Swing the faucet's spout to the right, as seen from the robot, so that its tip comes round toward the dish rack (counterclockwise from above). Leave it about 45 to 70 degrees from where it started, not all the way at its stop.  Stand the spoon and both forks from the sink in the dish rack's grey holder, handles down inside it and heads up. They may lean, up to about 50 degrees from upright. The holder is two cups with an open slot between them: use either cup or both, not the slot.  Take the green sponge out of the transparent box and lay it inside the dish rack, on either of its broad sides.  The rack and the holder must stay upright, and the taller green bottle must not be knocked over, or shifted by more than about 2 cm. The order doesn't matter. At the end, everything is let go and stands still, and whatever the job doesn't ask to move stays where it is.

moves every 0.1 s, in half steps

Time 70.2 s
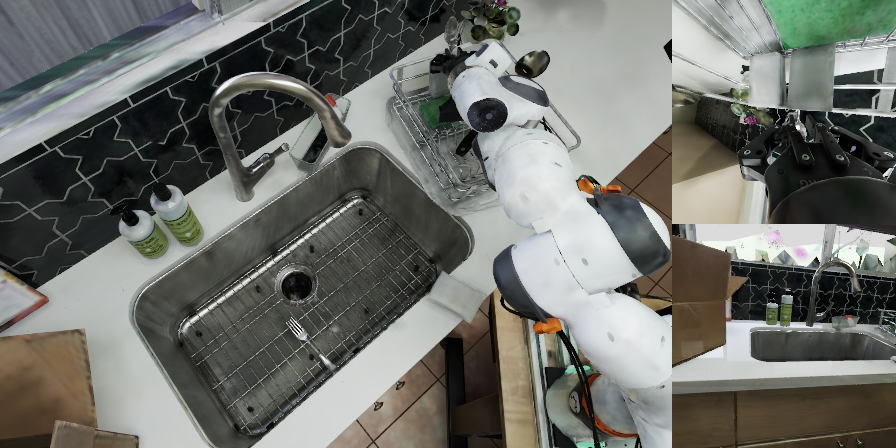C564 R570691465502539592401511498027e579639305

R498464461
R498438435494500500500
R503422411490502501500
R507414382475504502500
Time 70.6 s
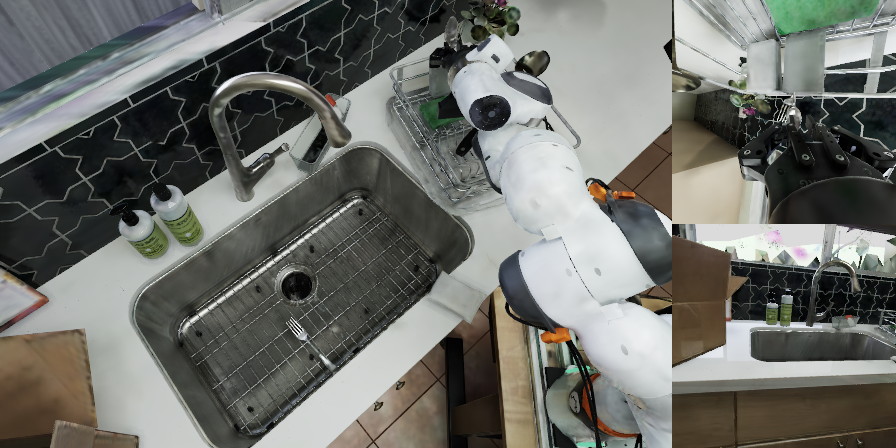C564 R567683462501538593400509497027e580635301

R512414360461504502500
R505440351454500502500
R498466348453494502500
R492500349454490502500
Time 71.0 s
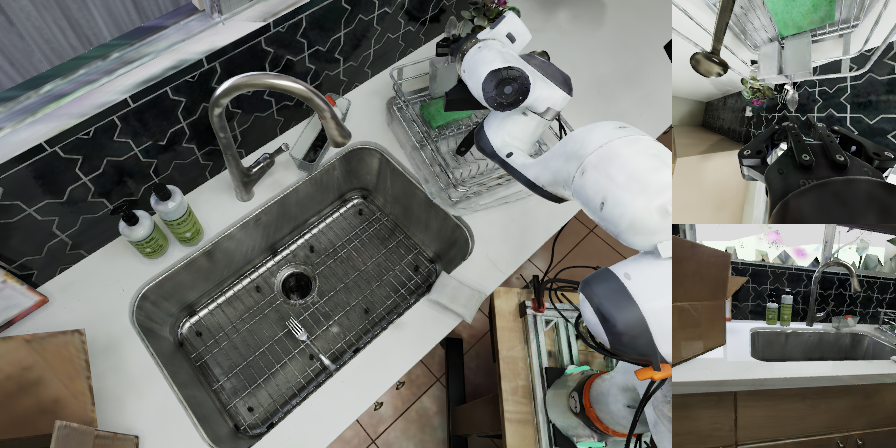C564 R566666448504547588400508501027e595616287

R490518369461490502500
R491540394465490501500e645446481
R489554405468490498500e598466479
R491556419470490499500
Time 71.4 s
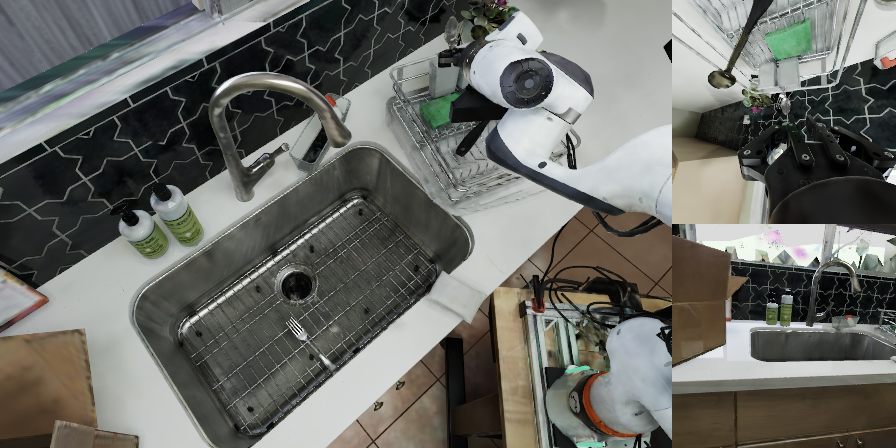C564 R563663431500558581400506496027e613607278

R480550404470490497500
R469542376467488496500
R459530351468488493500
R452518322468488491500
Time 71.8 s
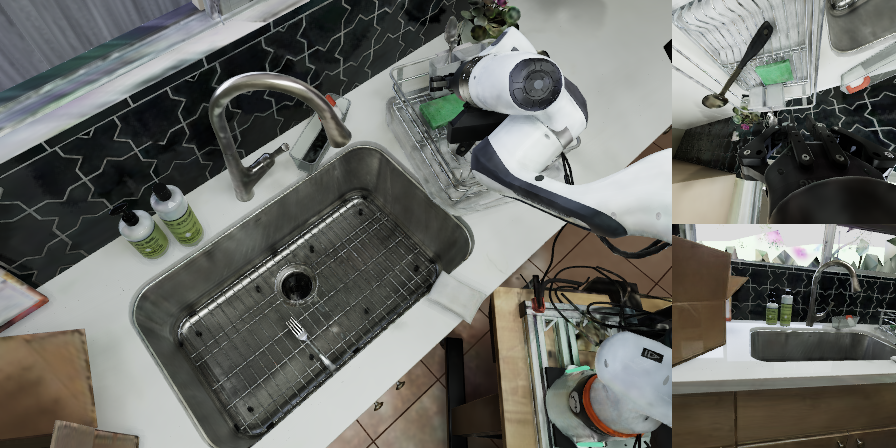C564 R557668418493569572401502489027e616605272

R454510303470488491500
R453510292468486491500
R454514290468486491500
R450532298465482490500e516520386
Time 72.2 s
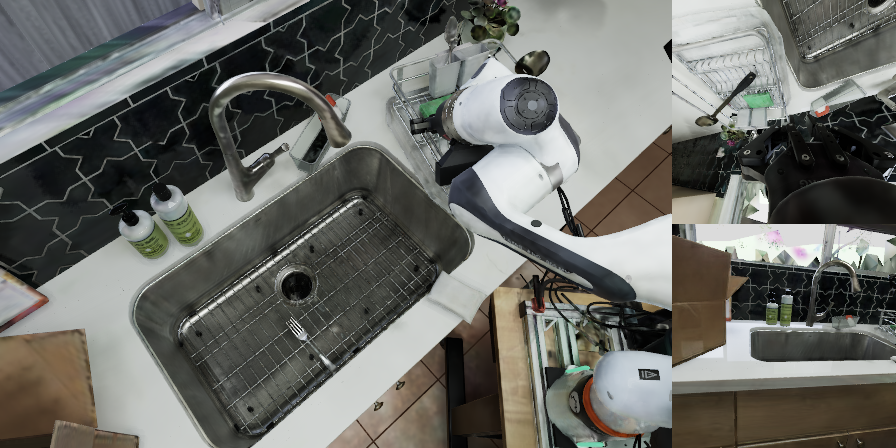C564 R543670386489582557402501479027e617606253

R445548306463480489500e514518412
R436570323462478487500
R425588337464476486500
R415610353464474484500
